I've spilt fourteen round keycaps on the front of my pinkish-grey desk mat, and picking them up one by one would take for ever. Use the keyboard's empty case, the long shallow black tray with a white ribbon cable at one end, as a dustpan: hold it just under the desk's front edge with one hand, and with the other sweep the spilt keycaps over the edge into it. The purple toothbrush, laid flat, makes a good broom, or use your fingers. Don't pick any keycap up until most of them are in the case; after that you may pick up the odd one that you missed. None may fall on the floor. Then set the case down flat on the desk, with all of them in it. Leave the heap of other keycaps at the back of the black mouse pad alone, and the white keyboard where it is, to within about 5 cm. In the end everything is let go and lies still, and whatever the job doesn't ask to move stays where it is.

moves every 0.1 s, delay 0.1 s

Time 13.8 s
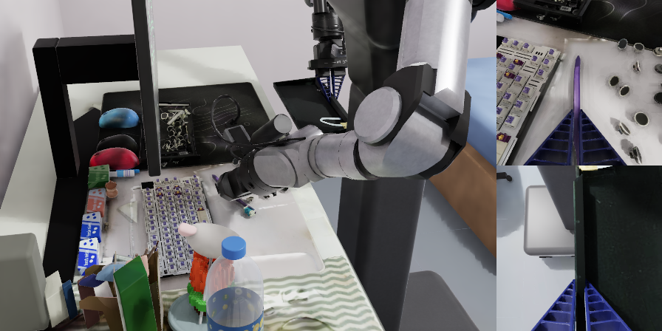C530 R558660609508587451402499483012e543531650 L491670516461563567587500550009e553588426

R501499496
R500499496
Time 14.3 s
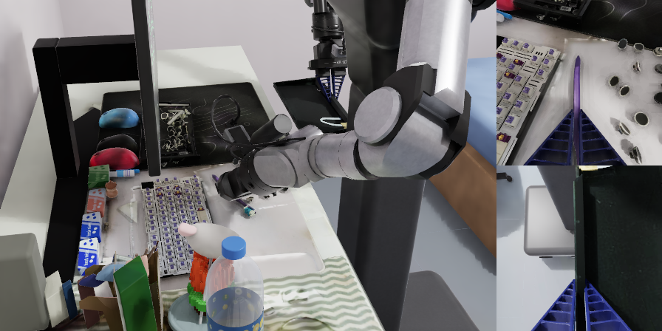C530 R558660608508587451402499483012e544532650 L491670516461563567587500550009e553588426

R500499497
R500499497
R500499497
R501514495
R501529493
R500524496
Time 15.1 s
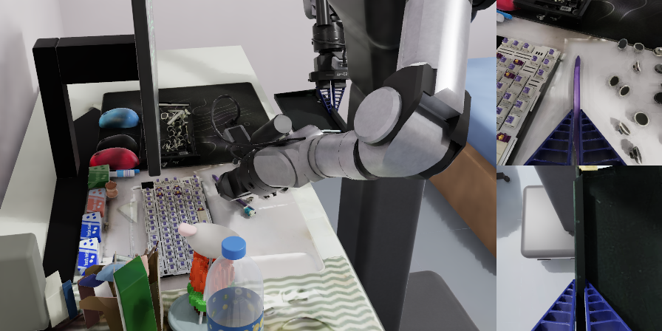C530 R558670606508586450401499483012e547542651 L491670516461563567587500550009e553588426

R500525497
R498524498
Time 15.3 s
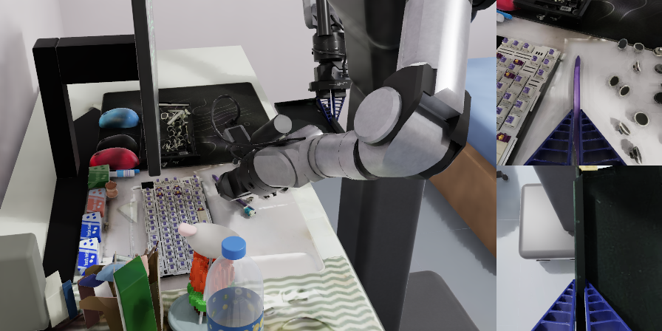C530 R558676605508586450401499483012e548547651 L491670516461563567587500550009e553588426

R496531496
R496523495
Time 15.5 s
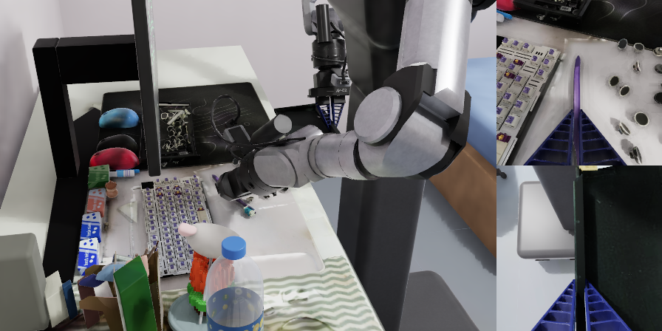C530 R558682604508586450401499483012e547552651 L491670516461563567587500550009e553588426

R487512496
R478507493
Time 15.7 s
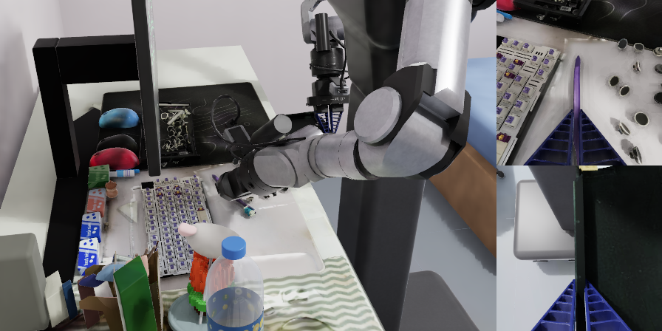C530 R556684603508586450401500483012e546556650 L491670516461563567587500550009e553588426

R469504489
R469501490
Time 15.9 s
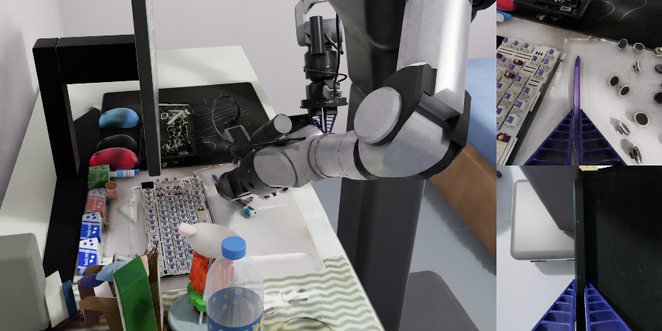C530 R550685601508587451401499483012e542557649 L491670516461563567587500550009e553588426

R475500481
R479500474
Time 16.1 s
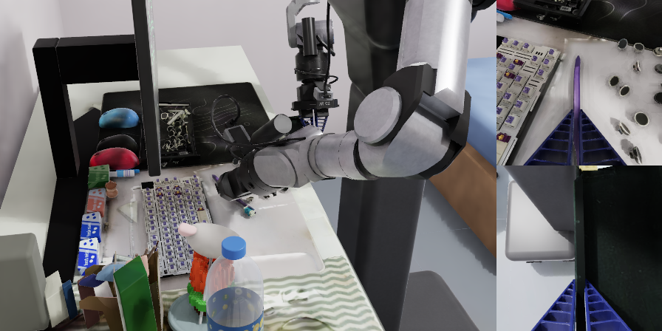C530 R544686599508587451401499483012e537558648 L491670516461563567587500550009e553588426

R492499465
R501499463
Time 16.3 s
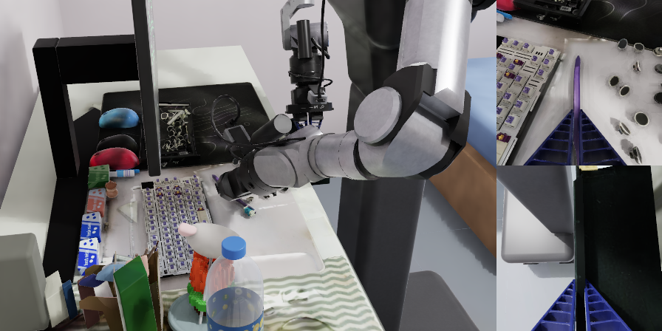C530 R542686594508587451401499483012e536559647 L491670516461563567587500550009e553588426

R507498463
R507498463
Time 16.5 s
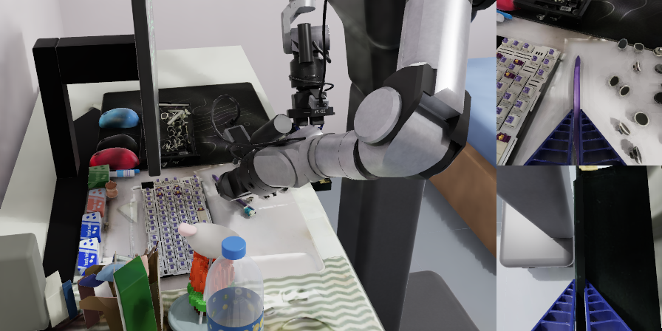C530 R543686585508587451402499483012e537562646 L491670516461563567587500550009e553588426

R506499463
R506498463
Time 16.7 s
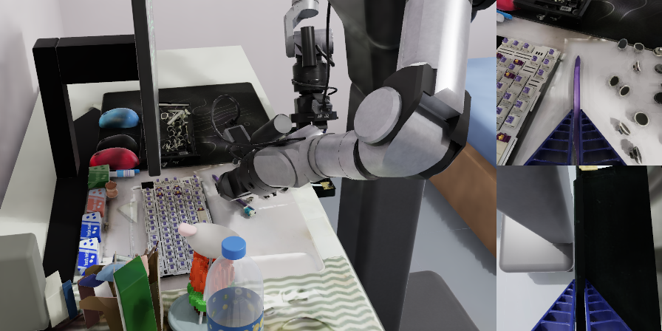C530 R545686578508587451402499483012e539566646 L491670516461563567587500550009e553588426

R506498464
R506499464
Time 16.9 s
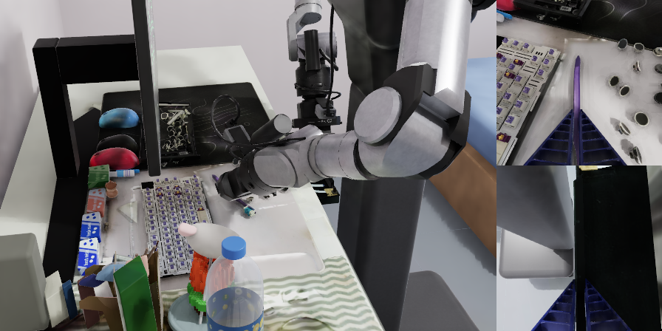C530 R546686571508587451402499483012e541570644 L491670516461563567587500550009e553588426

R506499466
R503498478
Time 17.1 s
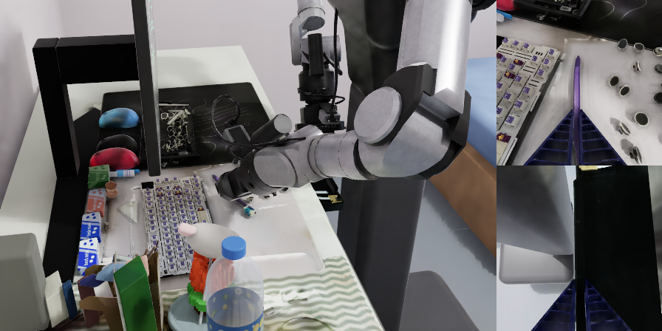C530 R547686564508587451402499483012e542574642 L491670516461563567587500550009e553588426

R503498483
R502500483
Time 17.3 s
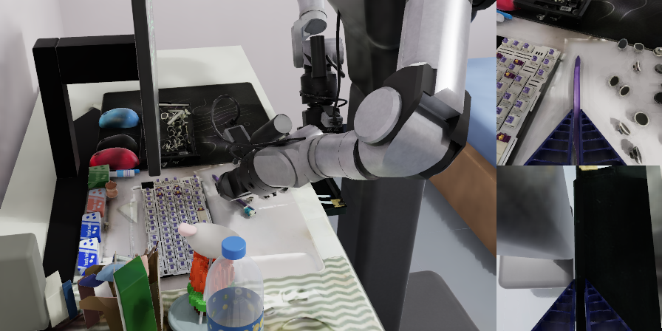C530 R548686561508587451402499483012e543577641 L491670516461563567587500550009e553588426

R503499481
R502499486
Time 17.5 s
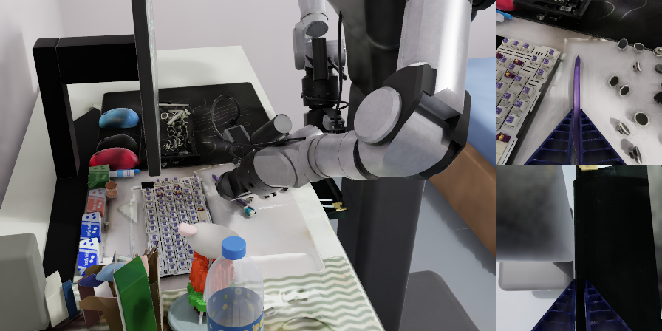C530 R548686557508587451402499483012e543579640 L491670516461563567587500550009e553588426

R502499489
R501499490
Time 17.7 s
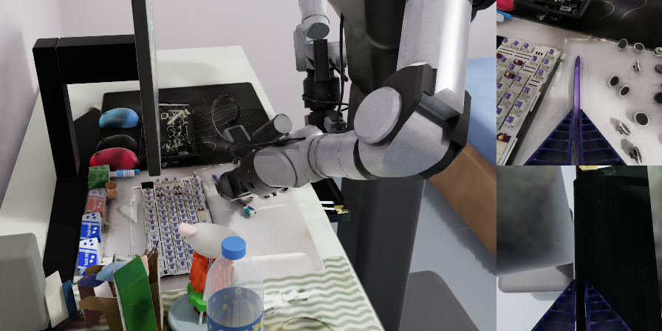C530 R549686555508587451402499483012e544581639 L491670516461563567587500550009e553588426

R501499492
R501499493
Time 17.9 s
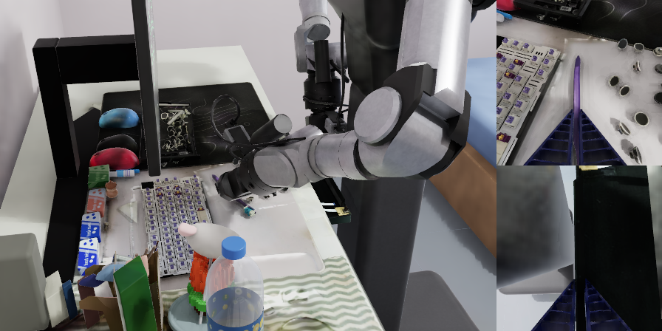C530 R549686554508587451402499483012e544582638 L491670516461563567587500550009e553588426

R501499493
R501499492
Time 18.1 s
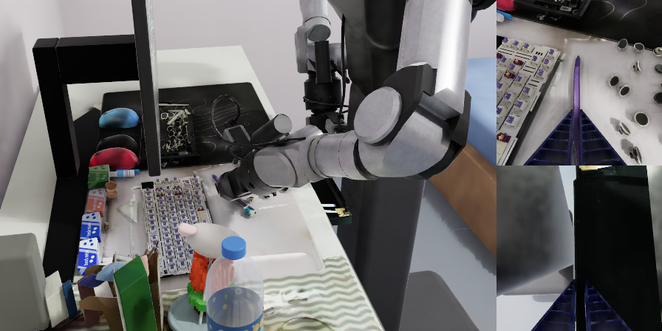C530 R549686553508587451402499483012e544582637 L491670516461563567587500550009e553588426

R501499492
R501499495
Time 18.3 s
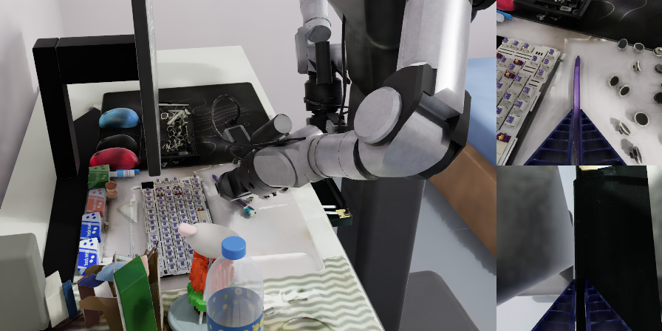C530 R549686552508587451402499483012e544583637 L491670516461563567587500550009e553588426

R500499498
hold
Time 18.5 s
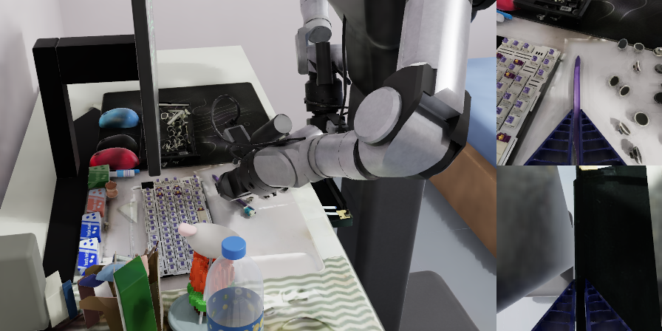C530 R549686551508587451402499483012e544583637 L491670516461563567587500550009e553588426

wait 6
L506501504
L511501507
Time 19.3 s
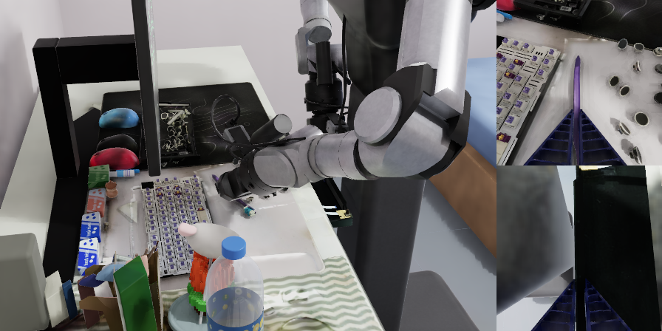C530 R549685551508586450401499483012e544583637 L491670516461563567587501550009e554589426

L520501513
L523501514
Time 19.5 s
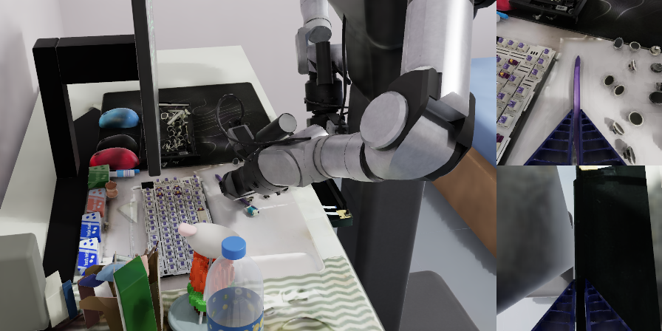C530 R549685551508586450401499483012e544583637 L494670518461563567587501550009e558591427

L526500516
L526500515
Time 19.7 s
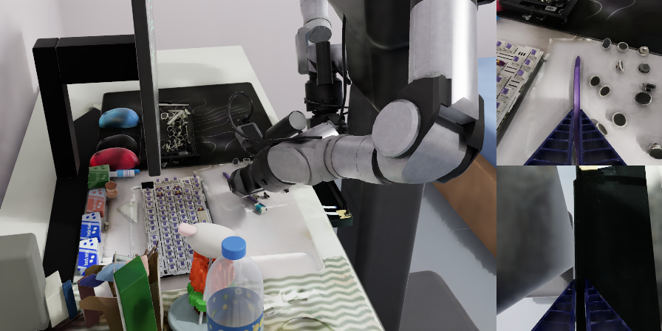C530 R549685551508586450401499483012e544583637 L499670521461563567587501550009e563594428

L526500515
L525500514
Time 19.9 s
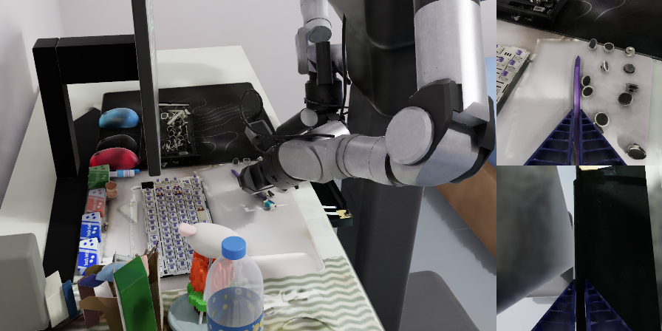C530 R549685551508586450401499483012e544583637 L504670524461563567587501550009e567596430

L525500514
L525500515
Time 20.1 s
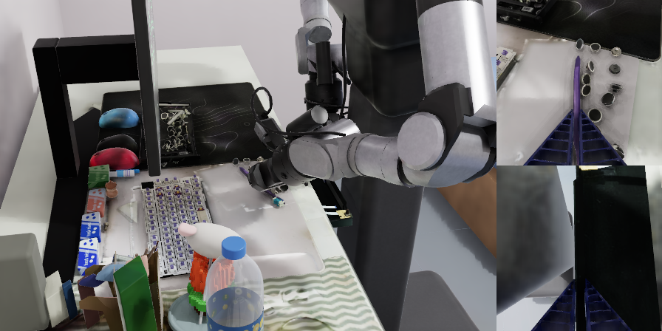C530 R549685551508586450401499483012e544583637 L509670526461563567587501550009e572597432

L526500515
L526500514
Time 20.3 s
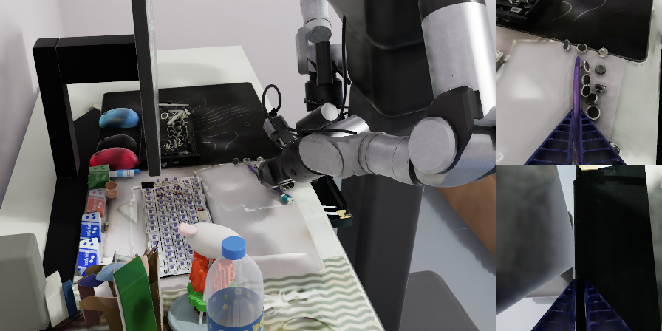C530 R549685551508586450401499483012e544583637 L513670529461563567587501550009e577599434

L524500513500501499493
L523500513500503499493
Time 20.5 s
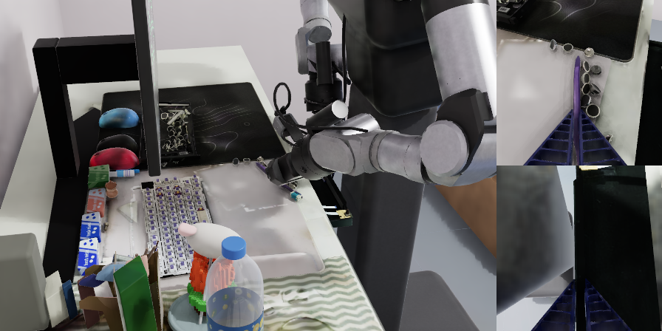C530 R549685551508586450401499483012e544583637 L518670532461563567587501549009e580599435

L521500512501506499493
L518500510501509499493
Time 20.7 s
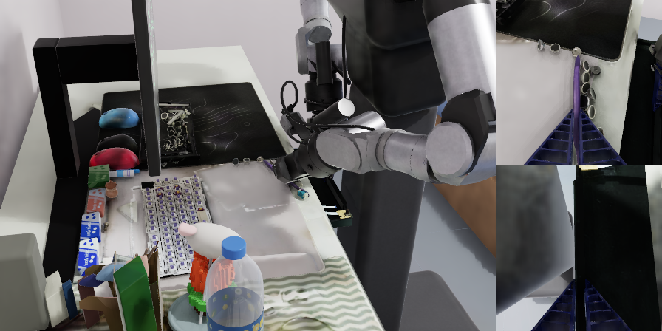C530 R549685551508586450401499483012e544583637 L522670534464563569589500546009e581599435

L515500506500510500493
L516501506499511500493
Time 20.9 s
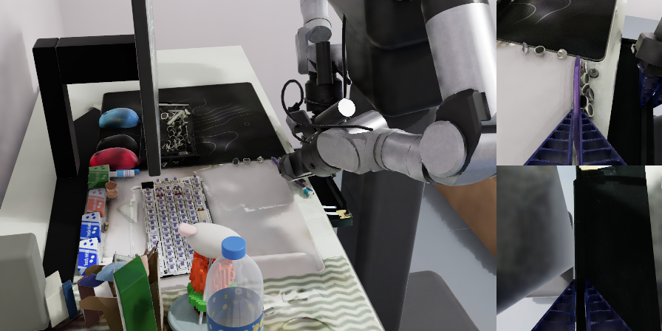C530 R549685551508586450401499483012e544583637 L525670536469563572592500540009e578599434

L517501506499511500493
L516501505500510500493
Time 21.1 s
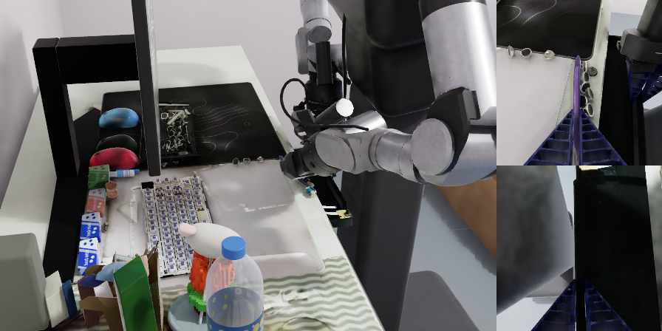C530 R549685551508586450401499483012e544583637 L528670537475563574595500532009e574598432

L515501503500508500493
L514501502500507500493
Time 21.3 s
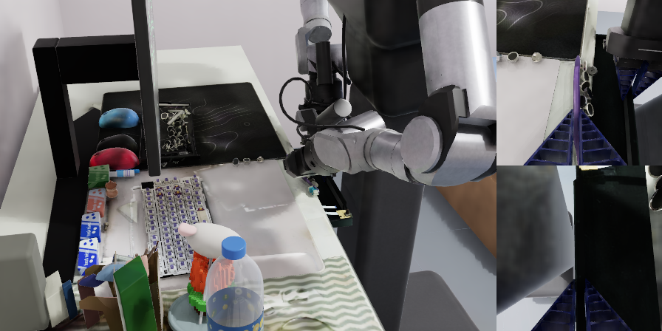C530 R549685551508586450401499483012e544583637 L531670538479563575596500527009e571597431

L514501503500507500493
L513501503500507500493
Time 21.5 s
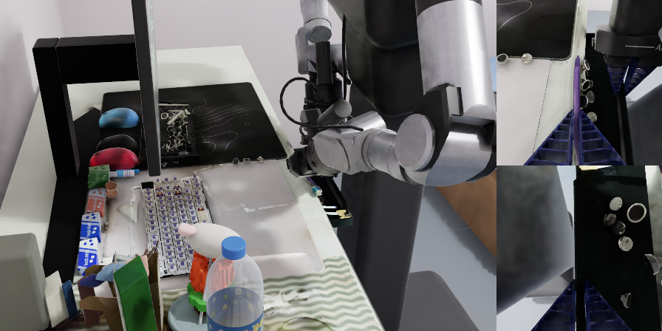C530 R549685551508586450401499483012e544583637 L534670538483563576598500522009e569596431

L499494500500503500493
L485486496
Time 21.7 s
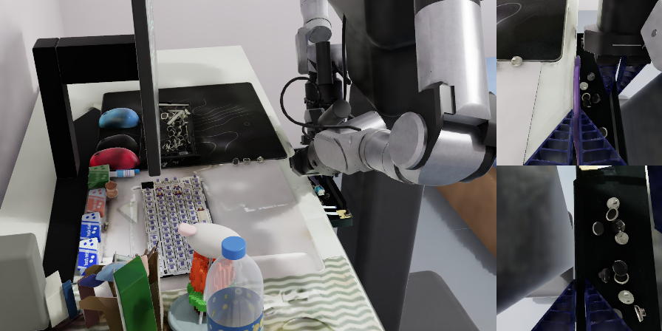C530 R549685551508586450401499483012e544583637 L535670538485563576598500519009e566595430

L473483497
L468484499
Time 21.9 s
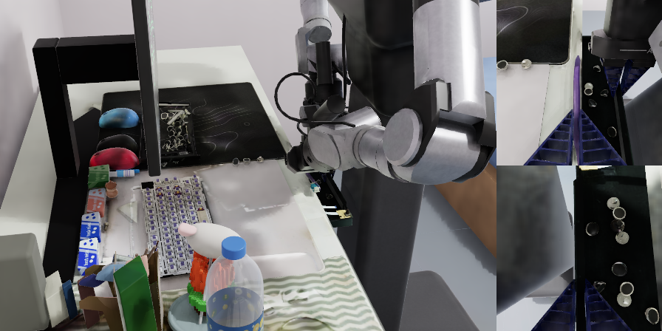C530 R549685551508586450401499483012e544583637 L530666538485563577598500519009e562594429

L468487499
L468493499
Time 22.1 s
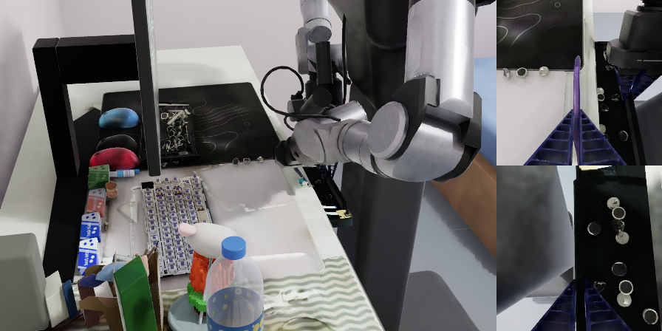C530 R549685551508586450401499483012e544583637 L523663538485562577598500519009e557592429

L465499500499499500493e475496506
L465500502e476497509
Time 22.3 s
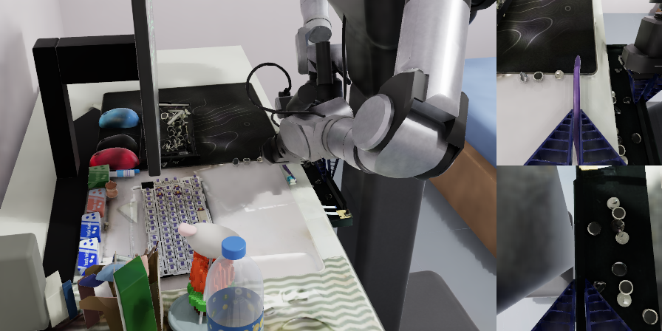C530 R549685551508586450401499483012e544583637 L516662538485563576598500520009e551591430

L465500502
L464501502
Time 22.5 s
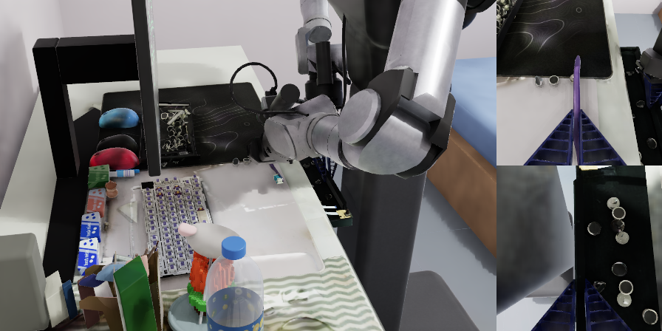C530 R549685551508586450401499483012e544583637 L509662538484563576598499520009e546590431

L467501502
L480501501
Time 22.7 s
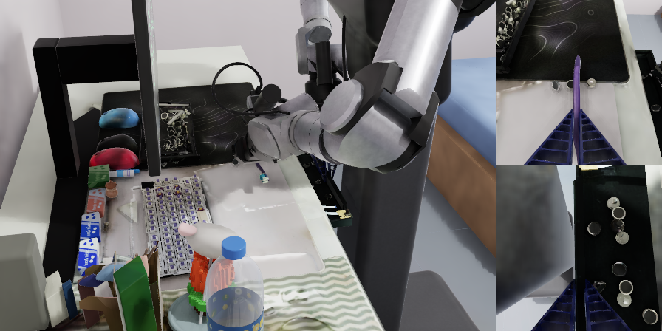C530 R549685551508586450401499483012e544583637 L502662539484563576598500520009e541588433

L484501501
L485502502
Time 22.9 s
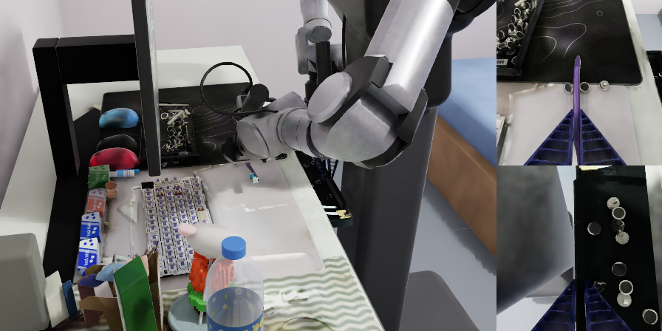C530 R549685551508586450401499483012e544583637 L499662539485563576598500520009e537587434

L483501501
L488501500500499500493
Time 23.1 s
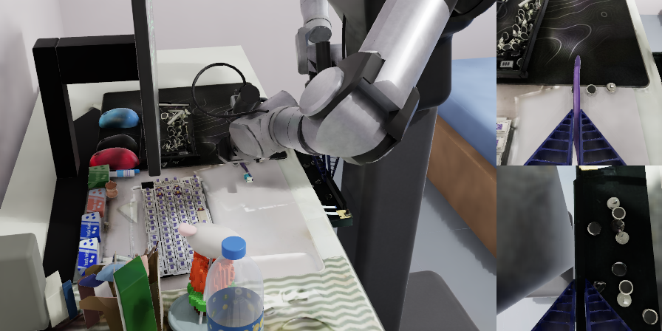C530 R549685551508586450401499483012e544583637 L495662539484563576598500520009e535586435

L491501501e497501504
L493501501
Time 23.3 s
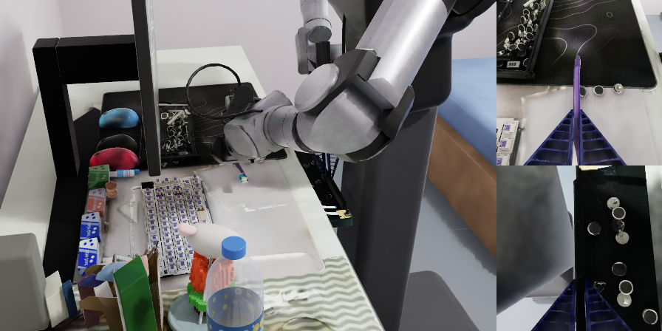C530 R549685551508586450401499483012e544583637 L493663540484563576598500521009e534586436

L493500501
L494501501
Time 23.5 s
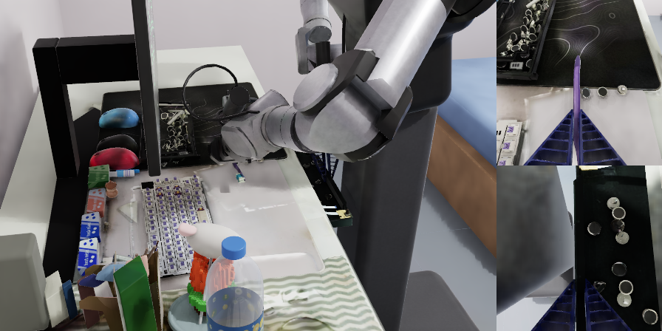C530 R549685551508586450401499483012e544583637 L491662540483562576598500521009e533586437

L495501501
L496501500
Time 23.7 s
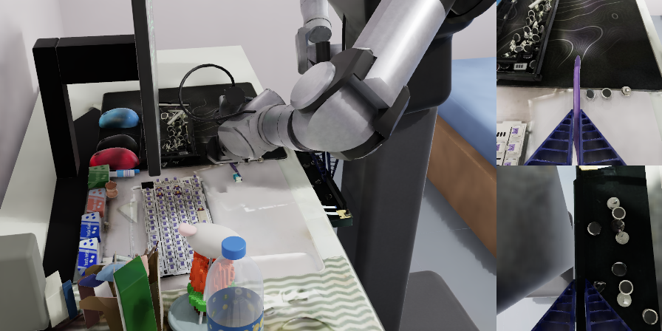C530 R549685551508586450401499483012e544583637 L490663540484563576598500521009e532586437

L496500501
L498500501
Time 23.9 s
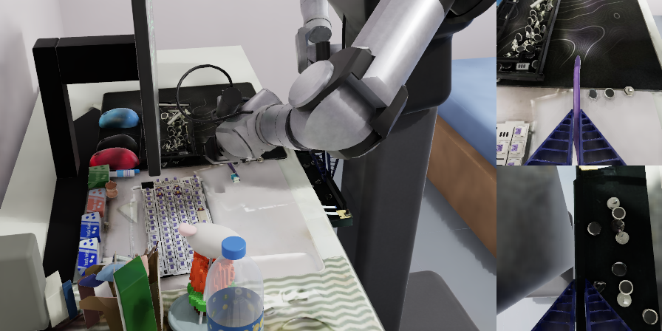C530 R549685551508586450401499483012e544583637 L489662540483563576598500521009e532585438

hold
hold
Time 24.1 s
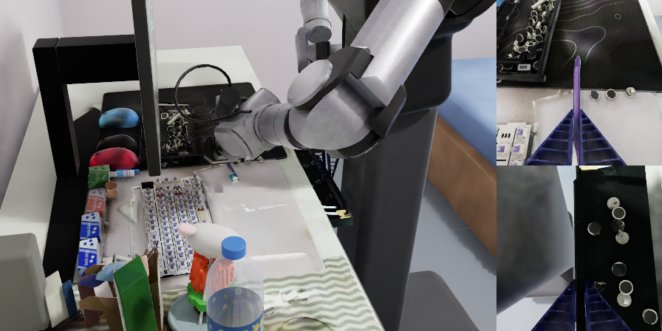C530 R549685551508586450401499483012e544583637 L489662540483563576598500521009e531585438

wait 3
R499500506 L501509501
R498500512 L500518501
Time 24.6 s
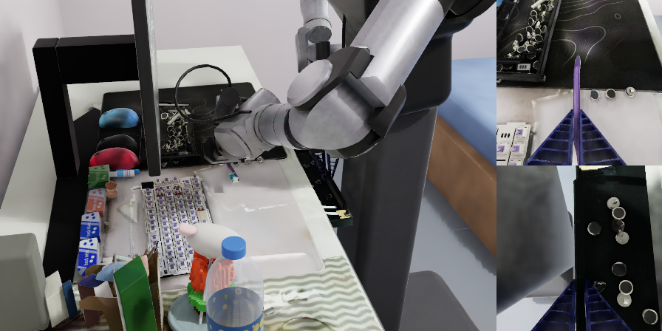C530 R549685552508586450401499483012e544583637 L489663540484562576598500521009e531586439

R498500515 L504520500499500499493
R498500515 L506517500
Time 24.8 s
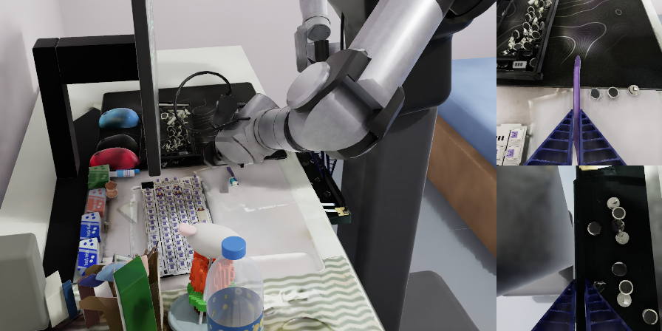C530 R549685555508586450401499483012e544581639 L489668540484563576598500521009e532587440

R497501515 L513509503
R497501516 L519505503
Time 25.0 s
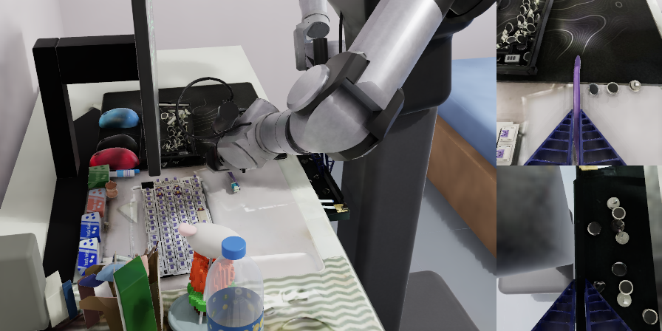C530 R548685557508586450401499483012e544578640 L491670541484563576598500521009e533588441

R497501516 L525501505501501500493
R497501516 L527500505
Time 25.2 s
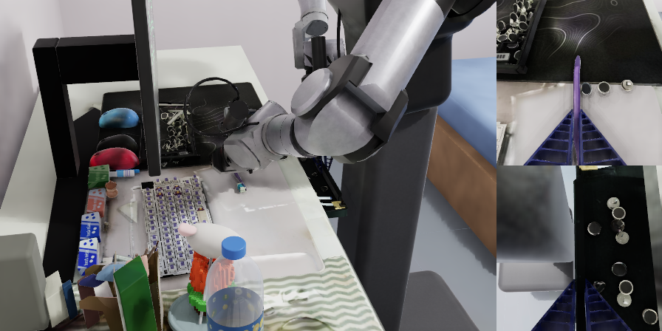C530 R547685561508586450401499483012e543576641 L495670542484563576598501520009e535590440

R498501516 L529501505
R497501516 L529501505500501499493
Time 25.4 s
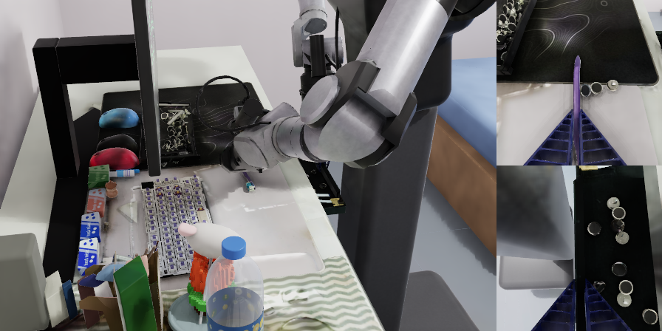C530 R547685564508586450401499483012e543574642 L501670543484563576598501520009e539592439

R498502510 L529501504
R499502504 L528501504
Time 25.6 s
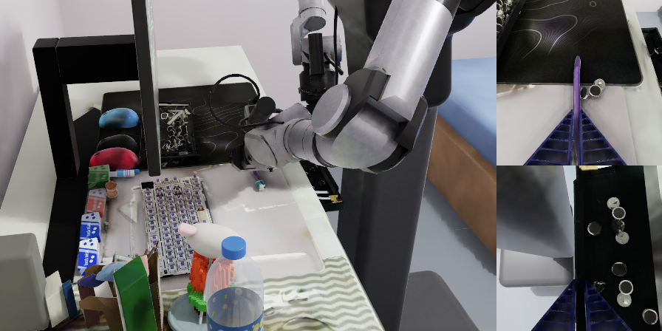C530 R547685566508586450401499483012e542573643 L506670544484563576598501519009e543594439

L528501504
L528501504
